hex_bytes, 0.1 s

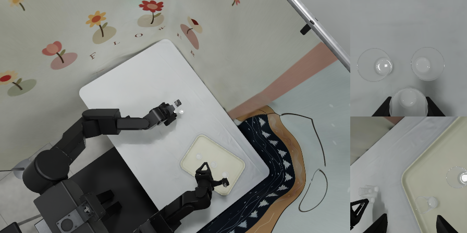R 144 1281 -19, 19 65 73, 29 68 -68, 48. L -13 1373 262, 42 86 29, 57 0 -82, 33. Camera 1421, 0 99 17, 100 0 0

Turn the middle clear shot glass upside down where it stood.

7B579083A8B57B18147F785D8267757A982D7A3BAD
